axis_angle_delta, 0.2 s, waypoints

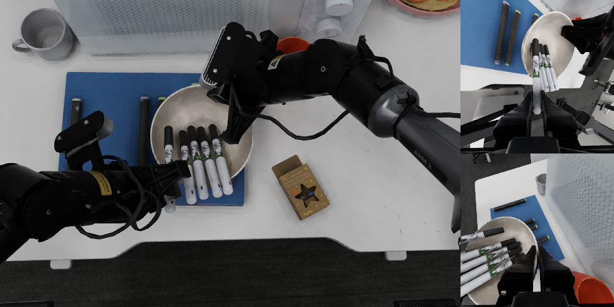R 341 4 148, 17 60 -78, 93 -37 -8, 6. L 191 72 184, 15 -50 -85, 26 -81 52, 13. Camera 84 -9 856, 23 0 -97, -2 -100 0

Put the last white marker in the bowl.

right position: 0.0 0.0 0.0; rotation: 0.77 0.33 -0.54 0.1; gripper: 0.0
left position: 0.3 -0.7 0.3; rotation: -0.31 0.94 -0.11 4.7; gripper: 0.0
